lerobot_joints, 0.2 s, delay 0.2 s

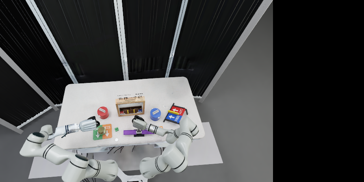R joints 46 -92 -4 -78 -105 64 -83, 391 -72 76, 74 2 -67, 1 100 3, 13, tips -14 99 104, -32 113 132, -29 87 77, -41 86 60, -60 81 54. L joints -33 -62 -5 -67 146 83 33, 346 249 164, 51 -11 -85, -20 -98 0, 20, tips 16 95 109, 41 112 136, 36 84 80, 49 85 63, 64 81 53. Camera -121 -46 1233, 55 -2 -83, -6 -100 -1
{"right_j1.pos": 46.4, "right_j2.pos": -92.5, "right_j3.pos": -3.9, "right_j4.pos": -77.8, "right_j5.pos": -104.8, "right_j6.pos": 63.8, "right_j7.pos": -82.9, "right_grip.pos": 12, "right_thumb_x.pos": -14.2, "right_thumb_y.pos": 99.4, "right_thumb_z.pos": 104.2, "right_index_x.pos": -31.6, "right_index_y.pos": 113.3, "right_index_z.pos": 131.5, "right_middle_x.pos": -28.6, "right_middle_y.pos": 86.8, "right_middle_z.pos": 77.4, "right_ring_x.pos": -40.9, "right_ring_y.pos": 85.9, "right_ring_z.pos": 60.0, "right_little_x.pos": -59.9, "right_little_y.pos": 80.7, "right_little_z.pos": 54.5, "left_j1.pos": -32.7, "left_j2.pos": -61.8, "left_j3.pos": -5.3, "left_j4.pos": -66.9, "left_j5.pos": 146.0, "left_j6.pos": 82.7, "left_j7.pos": 32.9, "left_grip.pos": 19, "left_thumb_x.pos": 15.7, "left_thumb_y.pos": 95.3, "left_thumb_z.pos": 109.2, "left_index_x.pos": 41.0, "left_index_y.pos": 112.4, "left_index_z.pos": 136.3, "left_middle_x.pos": 35.5, "left_middle_y.pos": 84.2, "left_middle_z.pos": 80.4, "left_ring_x.pos": 48.5, "left_ring_y.pos": 85.3, "left_ring_z.pos": 63.3, "left_little_x.pos": 64.2, "left_little_y.pos": 81.2, "left_little_z.pos": 53.3}

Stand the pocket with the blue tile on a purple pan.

{"right_j1.pos": 50.5, "right_j2.pos": -95.4, "right_j3.pos": -2.7, "right_j4.pos": -70.8, "right_j5.pos": -104.1, "right_j6.pos": 62.2, "right_j7.pos": -77.9, "right_grip.pos": 17, "right_thumb_x.pos": -14.0, "right_thumb_y.pos": 99.5, "right_thumb_z.pos": 103.9, "right_index_x.pos": -31.5, "right_index_y.pos": 112.9, "right_index_z.pos": 131.4, "right_middle_x.pos": -28.6, "right_middle_y.pos": 86.8, "right_middle_z.pos": 77.4, "right_ring_x.pos": -40.9, "right_ring_y.pos": 85.9, "right_ring_z.pos": 60.0, "right_little_x.pos": -59.9, "right_little_y.pos": 80.7, "right_little_z.pos": 54.5, "left_j1.pos": -32.7, "left_j2.pos": -61.8, "left_j3.pos": -5.3, "left_j4.pos": -66.9, "left_j5.pos": 146.0, "left_j6.pos": 82.7, "left_j7.pos": 32.9, "left_grip.pos": 18, "left_thumb_x.pos": 15.7, "left_thumb_y.pos": 95.3, "left_thumb_z.pos": 109.3, "left_index_x.pos": 41.1, "left_index_y.pos": 112.5, "left_index_z.pos": 136.4, "left_middle_x.pos": 35.5, "left_middle_y.pos": 84.2, "left_middle_z.pos": 80.4, "left_ring_x.pos": 48.5, "left_ring_y.pos": 85.3, "left_ring_z.pos": 63.3, "left_little_x.pos": 64.2, "left_little_y.pos": 81.2, "left_little_z.pos": 53.3}
